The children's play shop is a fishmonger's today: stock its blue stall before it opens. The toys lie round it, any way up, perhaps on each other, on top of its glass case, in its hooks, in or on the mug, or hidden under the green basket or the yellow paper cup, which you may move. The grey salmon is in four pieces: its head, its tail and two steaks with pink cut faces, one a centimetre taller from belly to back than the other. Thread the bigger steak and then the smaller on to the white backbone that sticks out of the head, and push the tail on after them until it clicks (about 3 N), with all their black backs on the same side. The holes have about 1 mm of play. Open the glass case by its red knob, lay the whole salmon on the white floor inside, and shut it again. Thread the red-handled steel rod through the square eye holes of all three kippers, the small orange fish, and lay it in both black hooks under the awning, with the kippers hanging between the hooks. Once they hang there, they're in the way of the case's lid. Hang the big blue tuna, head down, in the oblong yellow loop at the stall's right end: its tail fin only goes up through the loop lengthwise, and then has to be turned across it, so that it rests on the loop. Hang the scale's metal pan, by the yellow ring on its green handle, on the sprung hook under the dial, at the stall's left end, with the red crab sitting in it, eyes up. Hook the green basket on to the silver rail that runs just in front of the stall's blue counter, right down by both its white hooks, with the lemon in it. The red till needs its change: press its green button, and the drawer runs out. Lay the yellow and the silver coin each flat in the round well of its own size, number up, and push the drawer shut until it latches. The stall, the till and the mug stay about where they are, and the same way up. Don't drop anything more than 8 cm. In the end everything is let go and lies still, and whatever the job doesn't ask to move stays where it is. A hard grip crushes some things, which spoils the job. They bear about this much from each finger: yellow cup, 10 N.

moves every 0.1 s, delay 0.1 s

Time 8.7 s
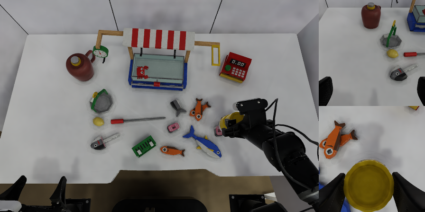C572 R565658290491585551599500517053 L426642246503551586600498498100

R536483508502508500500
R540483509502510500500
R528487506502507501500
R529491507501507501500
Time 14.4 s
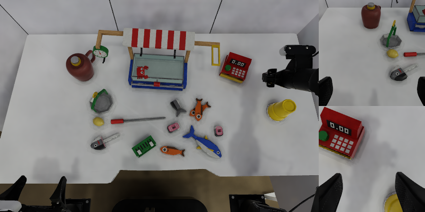C572 R595652326498586550600500505060 L426642246503551586600498498100

R469506530497488500495
R475505522498490500495
R475508520498490500495
R472512520497490500495
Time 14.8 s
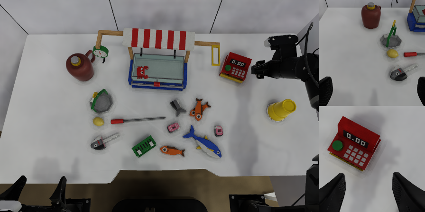C572 R587655334493587548599499516053 L426642246503551586600498498100

R469515523497489500495
R473513517497491500495
R476512512498492500495
R479511509498493500495
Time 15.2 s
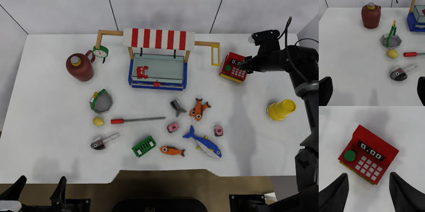C572 R579660341489589545597500525046 L426642246503551586600498498100

R481510508498494500495
R483509508498494500495
R485507506499495501495
R488505504499495501495
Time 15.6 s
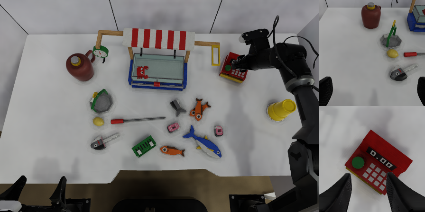C572 R575663344487589543595499530039 L426642246503551586600498498100

R489504503499496501495
R489503504499496501495
R489504503499497501495
R488504503499496501495
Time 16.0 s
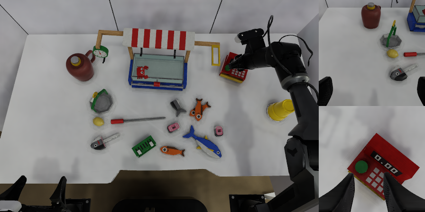C572 R573665345486590542595500532031 L426642246503551586600498498100

R490503501499497501495
R492500500499498501495
R494499499500498501495
R495498499500499501495
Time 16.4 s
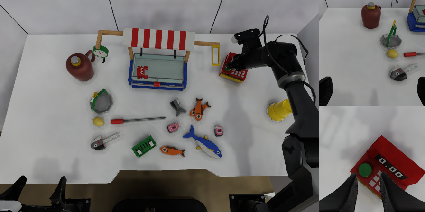C572 R571666345485590541594500533024 L426642246503551586600498498100

R495499499500499501495
R495499499500499501495
R496499499499499501495
R497499499500499500495
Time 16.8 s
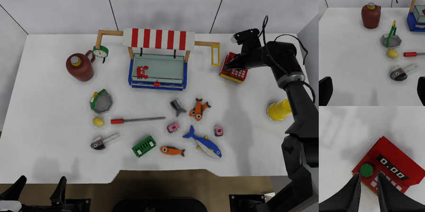C572 R571666345485590541594500534018 L426642246503551586600498498100

R499499499500499500495
R500499500500499500495
R500499500500500500495
R500500500500500500495
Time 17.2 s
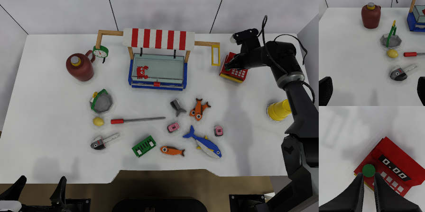C572 R570666345484590541594501535008 L426642246503551586600498498100

R500499500500500500495
hold
hold
hold
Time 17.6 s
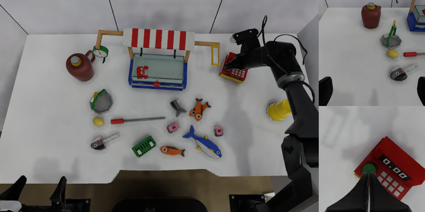C572 R570666345484590541594501535000 L426642246503551586600498498100

R499506502
R499513504
R498519507
R498524508
R498520506
R498519504
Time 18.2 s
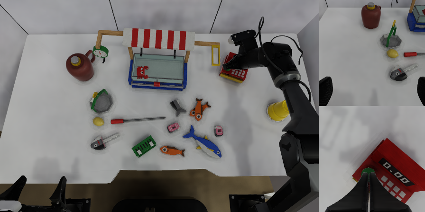C572 R570670347484590541594501535000 L426642246503551586600498498100

R498517503
R499517503
R499515502
R499514501
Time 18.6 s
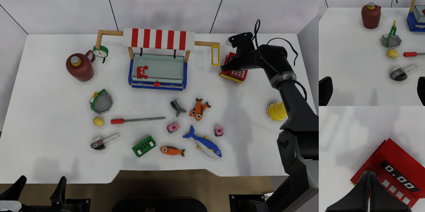C572 R569674348484590541594501535000 L426642246503551586600498498100

R500514501
R500515501
R500515501
R500512500
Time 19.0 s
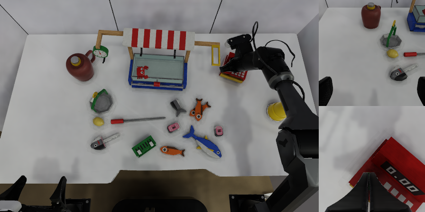C572 R569677348484590541594501535000 L426642246503551586600498498100

R500509500
R500507500
R500507500
R500507500
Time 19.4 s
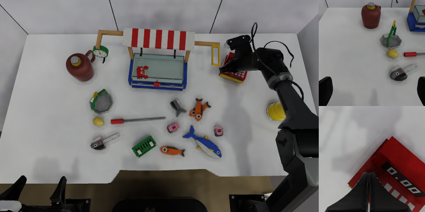C572 R569677348484590541594501535000 L426642246503551586600498498100

R500507500
R500507499
R500505499
R500503499
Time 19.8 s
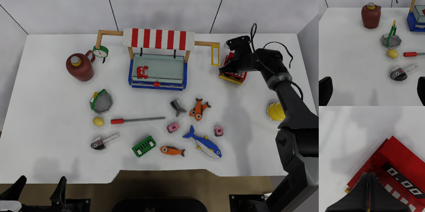C572 R569678348484589542594500535000 L426642246503551586600498498100

R500503499
R500503499
R500503499
R500503499
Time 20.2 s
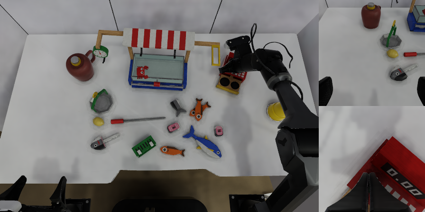C572 R569678348484589542594500535000 L426642246503551586600498498100

R500502499
R500502499
R500502499
R500502499
R500502499
R500502499
R500502499
R500502499
R500502499
hold
L500489509
L500477518498500500500
R501488497 L500465534498499500500
R503474494 L500459546498499501500
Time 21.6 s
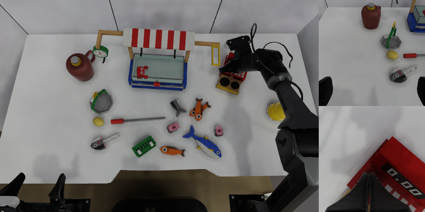C572 R569678348484589542594500535000 L426639249503553585600498498100

R504467492 L500465550498499501485
R504459492 L501473548498500500485
R504452496504501500500 L501479545498501500492
R505457501506502500500 L502487531
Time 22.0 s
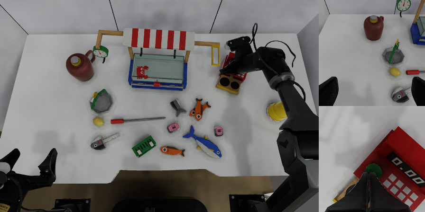C572 R569674344483592536593503536000 L426628265501557582600499499086

R506460500507502500500 L502490532500500500488
R506462498507502499500 L502493536499500500488
R506461494507502499500 L500492544499499500494
R506467495506502500500 L500494533
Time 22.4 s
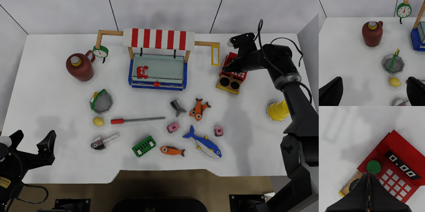C572 R569668343484591539593502536000 L426626276502559581600499499075

R505468487506502500500 L500497533499500500489
R505467479507503500500 L500499537499500500489
R505463473509503500500 L501501544498500500494
R504466485510503500500 L501500532
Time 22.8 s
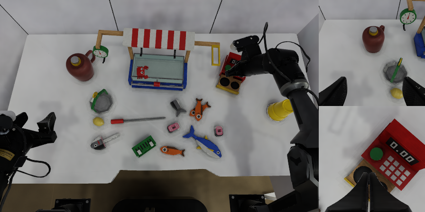C572 R570664335484590539594501535000 L425626288501562579600499499064

R503466483512503500500 L501503532500500500491
R503466476512503501500 L500507536499500500491
R502465468513503501500 L500507543500500501495
R502468480511502500500 L500505532
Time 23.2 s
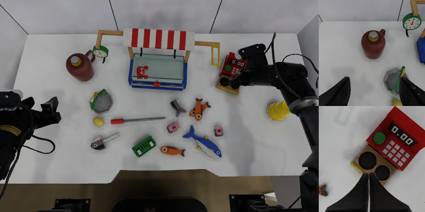C572 R570659325485588545594499534000 L426629299501564577600499499056

R501470479512503501500 L500508532499500500500
R500472474512503501500 L499509534
R499472466513503501500 L499513541499500500500
R500473478511503501500 L500509530
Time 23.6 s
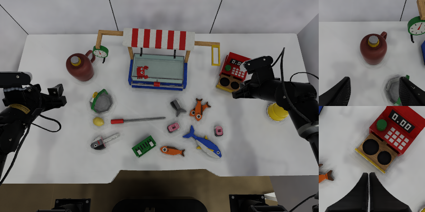C572 R571656315485585550595498532000 L425634310501566575600500499056

R500475477512503501500 L500511529
R501477473512503501500 L500513532500500500500
R501478465513504501500 L500518539
R502479477511503500500 L501513528
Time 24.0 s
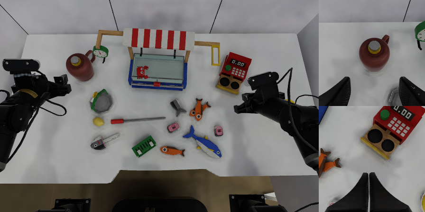C572 R570654304485582556596497529000 L425639319501568573600500499056

R502480477511503500500 L500514527500500500500
R503481472511503500500 L500516530
R503482467512504500500 L500520534
R502483476510503500500 L500516526
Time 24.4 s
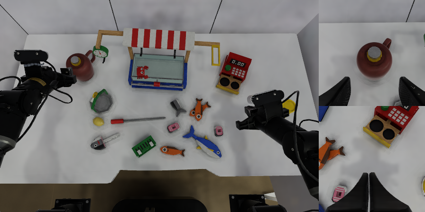C572 R571653293487578561596495527000 L425646328501569572600500499056

R502483481510503500500 L499513522500500500500
R502484484509503501500 L499511519
R502485484509503501500 L500511518
R502485487509502501500 L500510515
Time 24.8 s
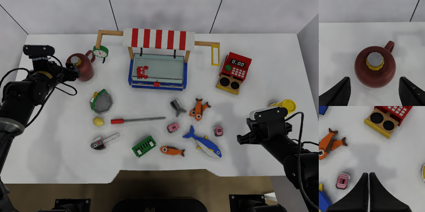C572 R571653286488576564597494524000 L424652334501570571600500499056

R502485490508502500500 L500507513
R502485492507502500500 L500504512
R502485493507502501500 L500503511
R502486493506501501500 L500503510
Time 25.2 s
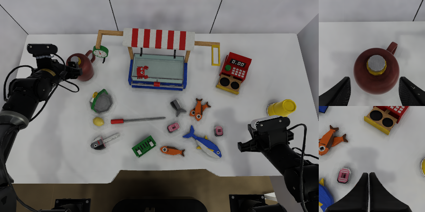C572 R571653282489574566597493524000 L424655337500570571600500500056

R502487493506501501500 L500504509501500500500
R501487493506502501500 L500504509
R501487495505502501500 L500502507
R501487498505502501500 L500499506
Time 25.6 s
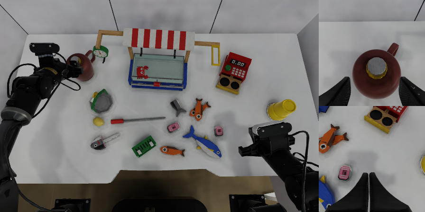C572 R571653279489573568597493523000 L424657339500571571600500500056

R502487500504501500500 L500497504
R502487501504501500500 L500497503
R502486501504501500500 L500498503
R502486501505501500500 L500498503
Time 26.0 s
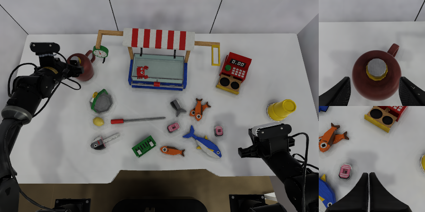C572 R571653279490573568597493523000 L424657339500570571600500500056

R501487502504501501500 L500498503
R500489502504500501500 L500499502
R500493502
R500497501
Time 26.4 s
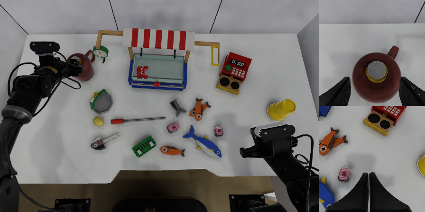C572 R572650279490571570597492522000 L424656340500570572600500500056

R500498501
hold
hold
hold
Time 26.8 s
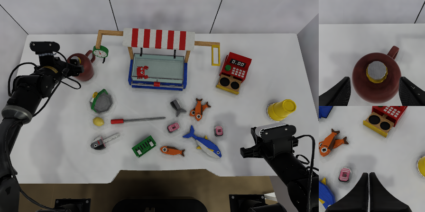C572 R572650279489570570597493522000 L424656340500570572600500500056

hold
L502504506
L504507511
L505508511501501500500
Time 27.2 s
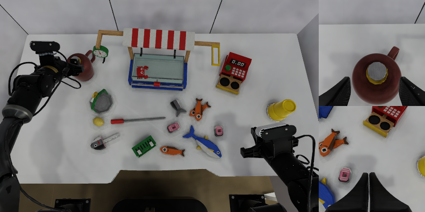C572 R572650279489570570597493522000 L424657341500570572600500500056

L505508510
L505507509
L505506509
L505506508
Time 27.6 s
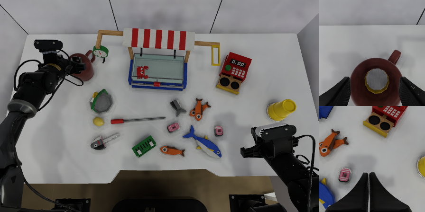C572 R572650279489570571597493522000 L424660345500569572600500500056

L504504506
L504504505
L504504505
L504504505
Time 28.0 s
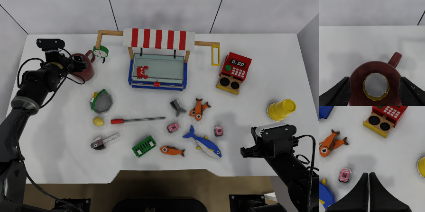C572 R572650279489570571597493522000 L425662347501569572600500499056

L504503503
L504501502
L504500501
L504499500
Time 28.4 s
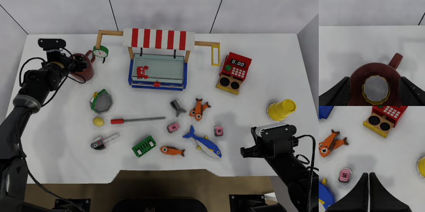C572 R572650279489570571597493522000 L425663348501569572600500499056

L504499500500501501495
L503499500500500501495
L503499500500500500490
L501500499500500500490
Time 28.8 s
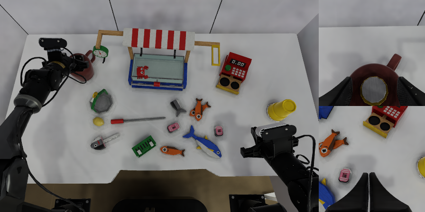C572 R572650279489570571597493522000 L425662348500569572600501499048

L500500499500500500490
L500500499500500500490
L500500499500500500490
L500500499500500500490
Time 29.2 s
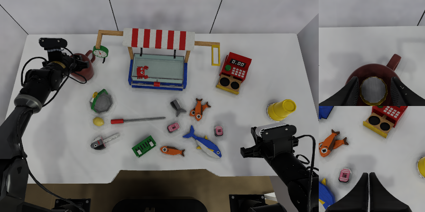C572 R572650279489570571597493522000 L425662348500569572600501499035

L500500499500500500490
L500500499500500500490
L500500499500500500490
L500500499500500500495
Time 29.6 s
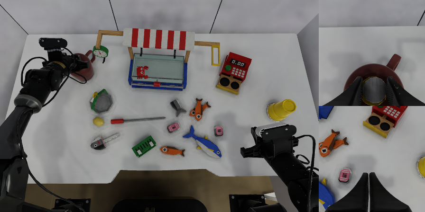C572 R572650279489570571597493522000 L425662348500569572600501499027

L500500499500500500495
L500500499500500500495
L500501500500500500505
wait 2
L501490499
L501479499
L510473493496496494500
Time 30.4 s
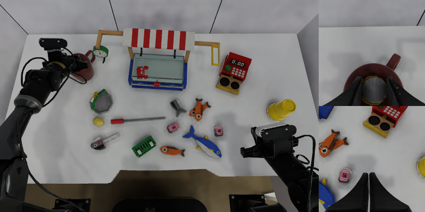C572 R572650279489570571597493522000 L426661348500569572600501499027

L518469488492493489500
L526471482489491485500
L529474478487490483500
L531478477486489481500
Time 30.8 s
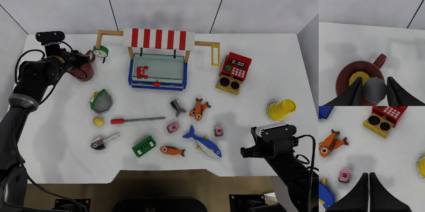C572 R572650279489570571597493522000 L433652343504575565599488507027

L532480476486489480500
L532483476486489480500
L532485476485490481500
L531487477485490481500
